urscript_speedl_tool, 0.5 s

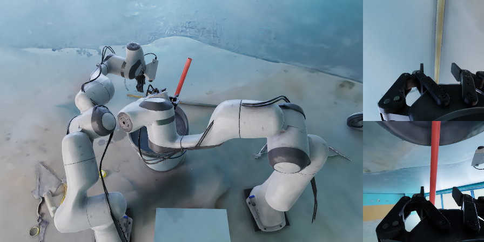R -45 842 627, 39 55 74, -87 -5 49, 60. L -237 1181 926, 0 100 3, -12 3 -99, 60. Camera 1283, 0 86 50, 100 0 0

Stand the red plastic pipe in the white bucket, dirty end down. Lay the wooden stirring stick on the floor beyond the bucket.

speedl(in_tool([0.001, 0.000, 0.002, 0.00, 0.01, 0.00]), a=5) # right
rq_move(80) # right
speedl(in_tool([0.000, 0.000, 0.003, -0.01, 0.01, -0.01]), a=5) # left
rq_move(80) # left
